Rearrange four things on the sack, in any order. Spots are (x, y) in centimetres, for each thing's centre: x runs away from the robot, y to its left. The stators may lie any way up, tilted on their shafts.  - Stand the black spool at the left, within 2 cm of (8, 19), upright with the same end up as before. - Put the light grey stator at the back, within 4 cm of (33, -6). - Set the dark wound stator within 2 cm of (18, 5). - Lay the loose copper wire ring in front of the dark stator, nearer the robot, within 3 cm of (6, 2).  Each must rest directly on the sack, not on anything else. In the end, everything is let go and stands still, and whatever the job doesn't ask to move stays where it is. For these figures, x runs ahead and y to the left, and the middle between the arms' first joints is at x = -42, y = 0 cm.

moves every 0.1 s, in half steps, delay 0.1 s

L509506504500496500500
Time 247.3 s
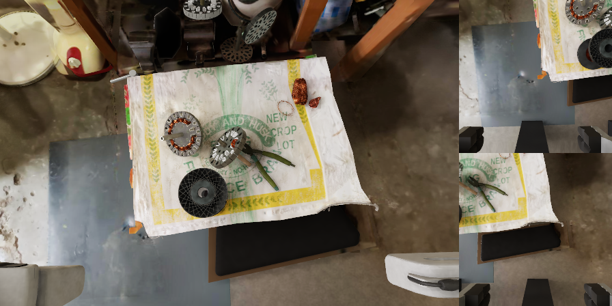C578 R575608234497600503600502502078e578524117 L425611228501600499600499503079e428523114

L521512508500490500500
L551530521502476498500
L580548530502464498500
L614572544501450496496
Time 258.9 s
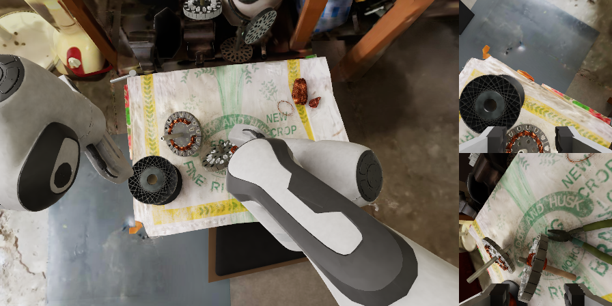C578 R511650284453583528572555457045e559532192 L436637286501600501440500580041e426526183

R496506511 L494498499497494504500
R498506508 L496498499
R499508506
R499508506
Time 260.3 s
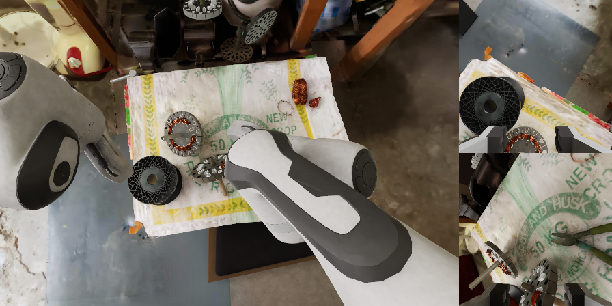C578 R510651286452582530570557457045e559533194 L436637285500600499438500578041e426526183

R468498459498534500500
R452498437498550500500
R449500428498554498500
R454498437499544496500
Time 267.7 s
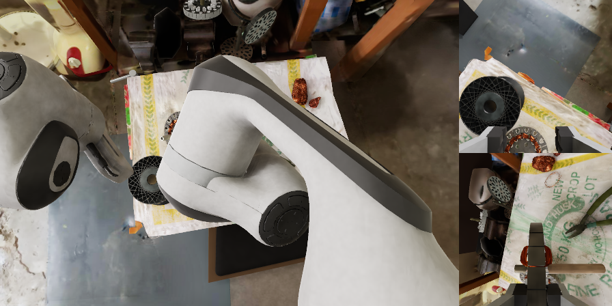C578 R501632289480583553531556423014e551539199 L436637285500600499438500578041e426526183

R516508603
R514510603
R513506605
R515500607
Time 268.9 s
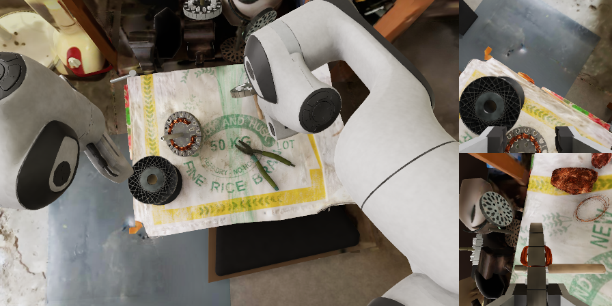C578 R517652325480583552529556422014e556573224 L436637285500600499438500578041e426526183

R462434507506494501490
R474444507505494503490
R491460504
R506480501
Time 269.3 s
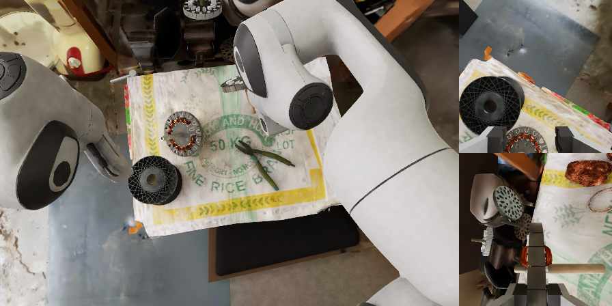C578 R511645326478581555531559425014e553573223 L436637285500600499438500578041e426526183

R511498496
R508510491
R498512489495502505490
R492510488495502505490
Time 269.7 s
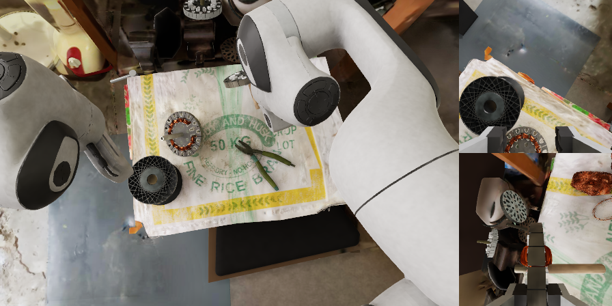C578 R513643327480581555533559426014e553573222 L436637285500600499438500578041e426526183

R489506492497502505490
R487502493499502506490
R489498496499502506490
R488496498499502506490
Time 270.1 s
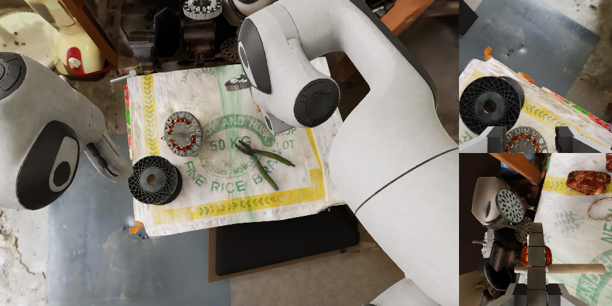C578 R514644326480582554533558425014e553573223 L436637285500600499438500578041e426526183

R488494500501502506490
R488496500
R490496500
R490498498
R492500498
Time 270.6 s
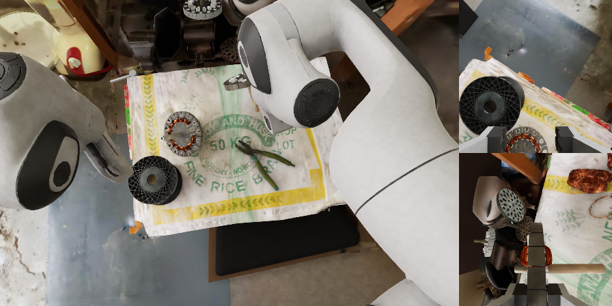C578 R513644326479581555532558426014e553572222 L436637285500600499438500578041e426526183

R495502497
R496502497
hold
hold
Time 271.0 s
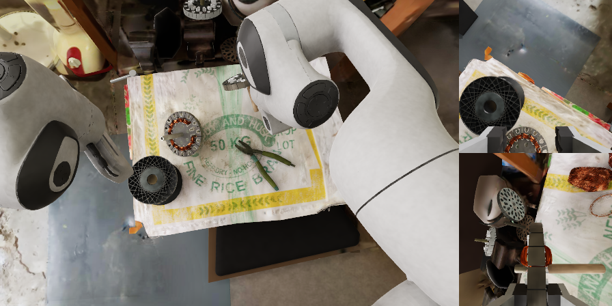C578 R513644326479581555532559426014e553572222 L436637285500600499438500578041e426526183

hold
hold
R498506502
R499514504
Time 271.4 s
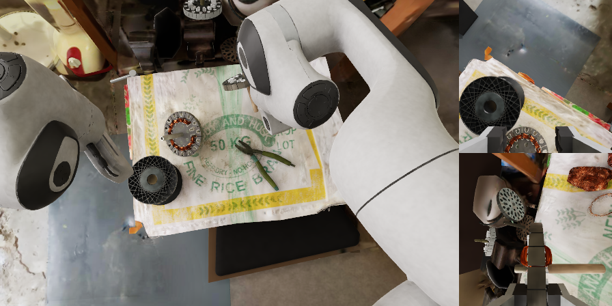C578 R513644326479581555532559426014e553572222 L436637285500600499438500578041e426526183

R498532510
R499550516
R498562518
R498568522
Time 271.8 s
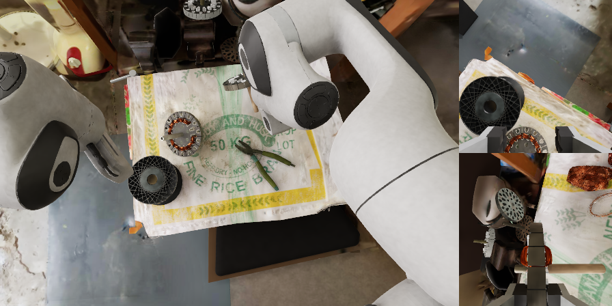C578 R513646326478581555531559425014e554573223 L436637285500600499438500578041e426526183

R496564522
R496556520
R496544518
R495534515
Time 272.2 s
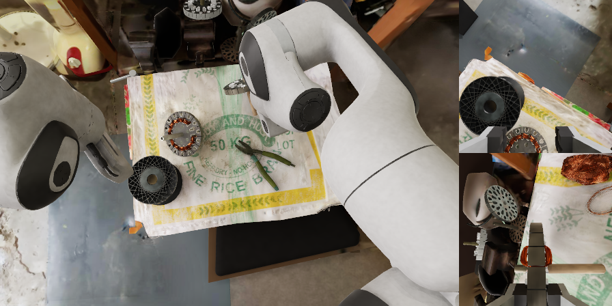C578 R513654327478581554530558425014e553578224 L436637285500600499438500578041e426526183

R495526513e506544511
R496524511e506540511
R507526516504494491490
R537530528509492477490
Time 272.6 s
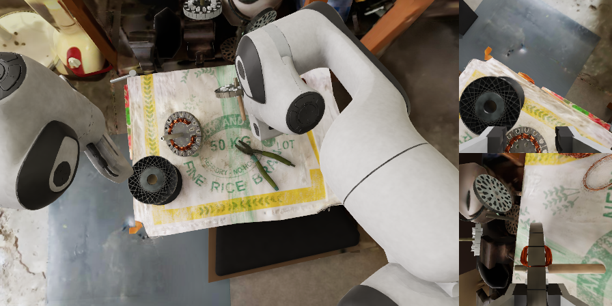C578 R507657325471581552521558421014e554581225 L436637285500600499438500578041e426526183

R554532534512490472490
R560530537514490470490
R558524538514490470490
R555518540516490471490
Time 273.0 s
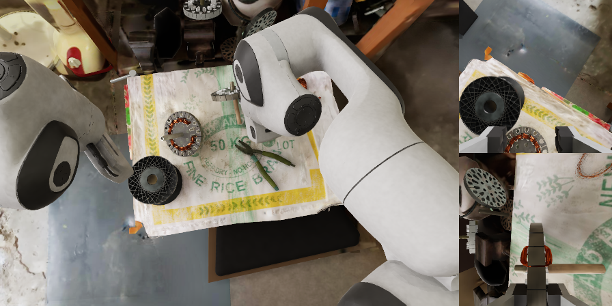C578 R506659324470581550519556420014e554582226 L436637285500600499438500578041e426526183

R551514539516488471490
R549512539516488471490
R550512537517488469490
R550514537517488469490
R550512537516488471490
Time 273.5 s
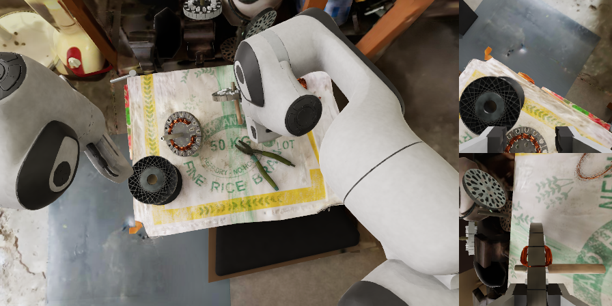C578 R507660325471581550520557420014e555583226 L436637285500600499438500578041e426526183

R546506536516488473490
R544498533513490474490
R541498527511490474490
R539498520511492478490
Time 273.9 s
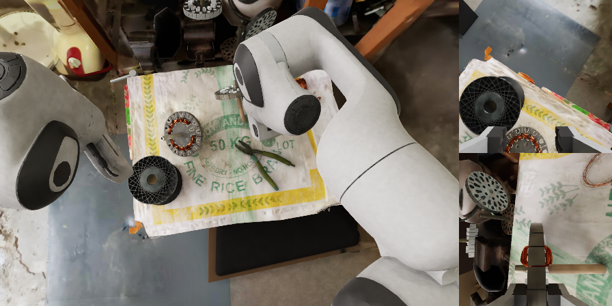C578 R508662327473581552522558422014e554585226 L436637285500600499438500578041e426526183

R530500514508492481490
R523500509507492485490
R517500506504494489490
R512500502504496493490
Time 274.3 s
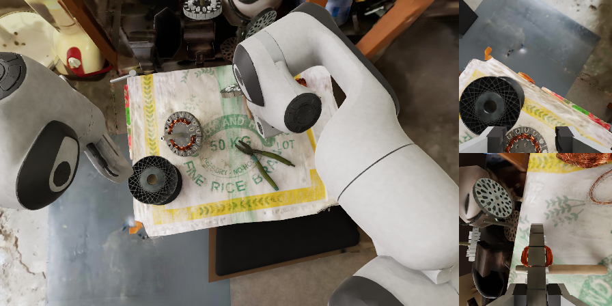C578 R511661329477581554528559424014e554586226 L436637285500600499438500578041e426526183

R508500502
R504500499
hold
hold
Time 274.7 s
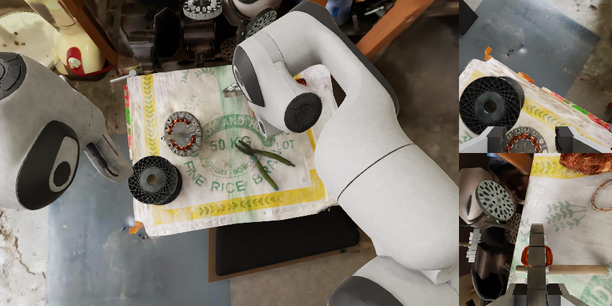C578 R512661329478581554530559425014e553586226 L436637285500600499438500578041e426526183

hold
R502502498
R502504498
R502506498
R502508498
R502508498500500500530
R502508498500500500530
R502508498500500500527
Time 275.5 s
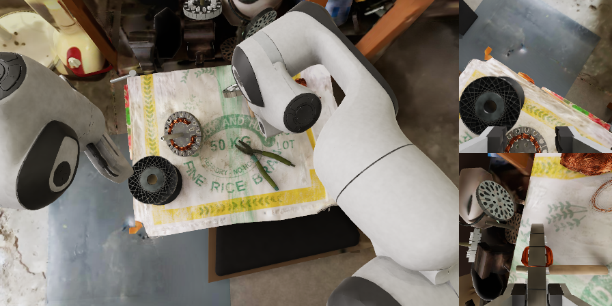C578 R513661330478581555531559425027e553586226 L436637285500600499438500578041e426526183

R502516492496500499506
R498526487
R498532487
R500528490
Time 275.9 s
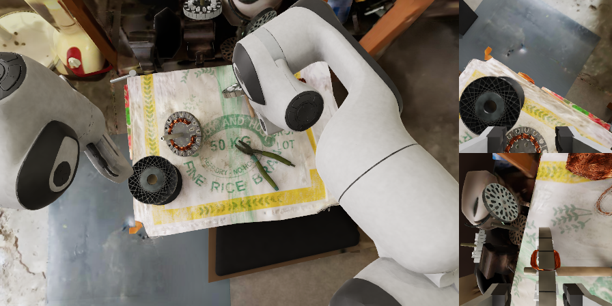C578 R513659330478580556531560426042e553585226 L436637285500600499438500578041e426526183

R499520494e504510503
R502502492
R503484486
R512452472
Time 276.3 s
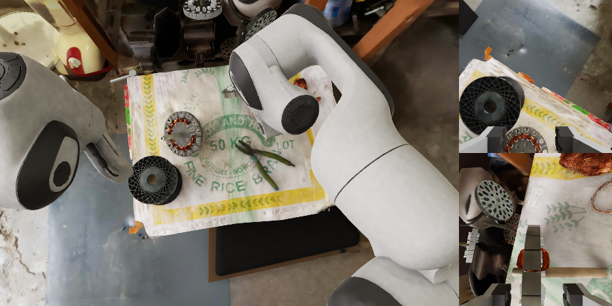C578 R512663329479581555532558425042e553585226 L436637285500600499438500578041e426526183

R523424458
R534398442
R544386423
R556398407502500502517
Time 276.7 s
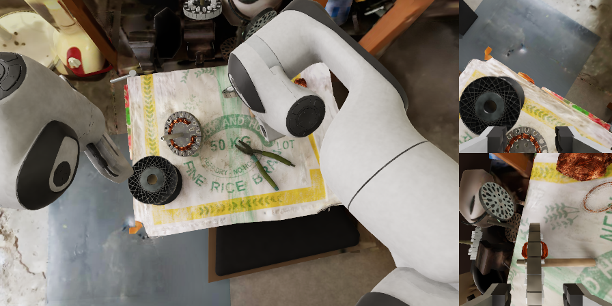C578 R513655325479581554532558425042e556575224 L436637285500600499438500578041e426526183

R562416394500502502517
R562442394499502504517
R557460401499504506508
R544472423499504506509
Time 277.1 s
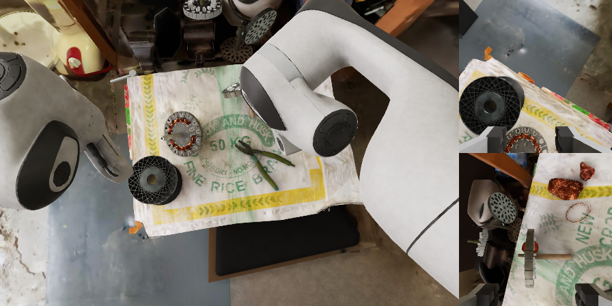C578 R520644314480582554533558425065e561555216 L436637285500600499438500578041e426526183

R532480443501504506500
R519482465501502506500
R510486480501504506500
R504486489501504506500
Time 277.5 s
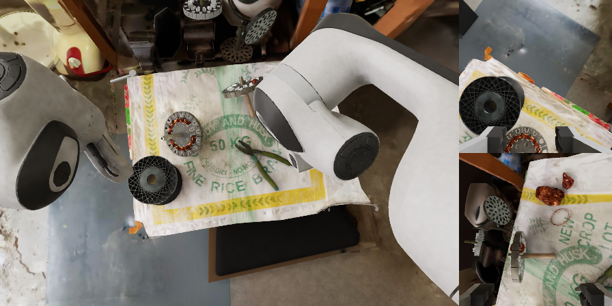C578 R525643306480582553534557425070e563546210 L436637285500600499438500578041e426526183

R502486492503504507500
R501486494503504507500
R501484494503504507500e515486489
R503484495501502504500e514486491
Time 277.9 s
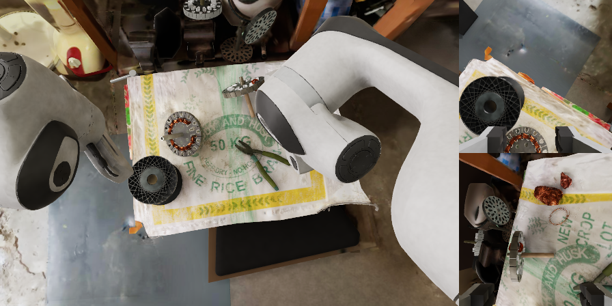C578 R525643306479582554532557425070e564545210 L436637285500600499438500578041e426526183

R501486496
R500492500
hold
R499504504
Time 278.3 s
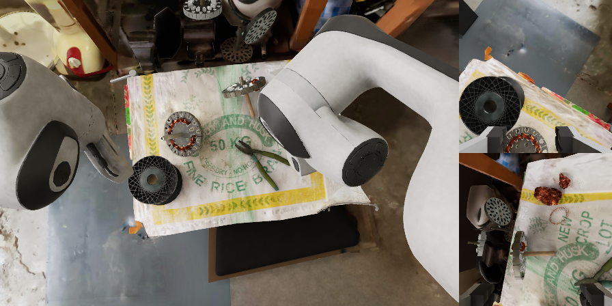C578 R525640305478581554530558425070e565544208 L436637285500600499438500578041e426526183

R498506502
R498506502
R499504504
R499504504
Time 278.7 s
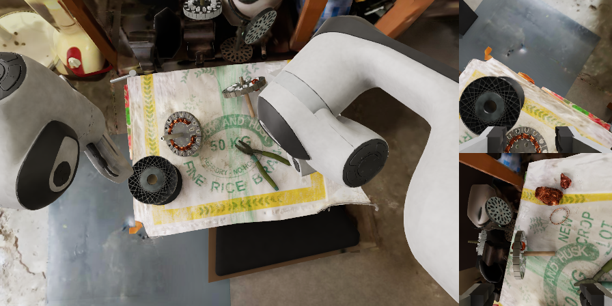C578 R525640305478581554531559425070e565544208 L436637285500600499438500578041e426526183

R501504504
R499504504
R499504504
R499504504
R499504504
R499502504
R499502504
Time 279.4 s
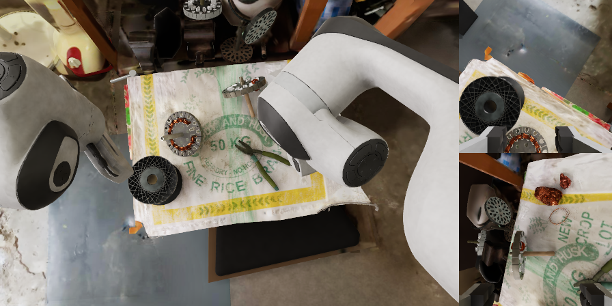C578 R525641305478581554531558425070e566544208 L436637285500600499438500578041e426526183

R499500504
R499498504
hold
hold
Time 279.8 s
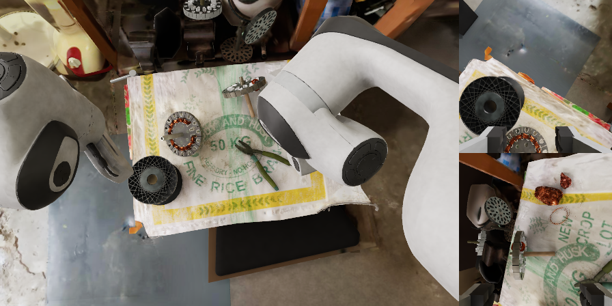C578 R525641305478581554531558425070e566544209 L436637285500600499438500578041e426526183

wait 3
R502500500e498498498
R503498505502502500500e498498498
R507496514504502501500e498498500
R511494525508504502500e498500500
R517492538511504504500e498500500
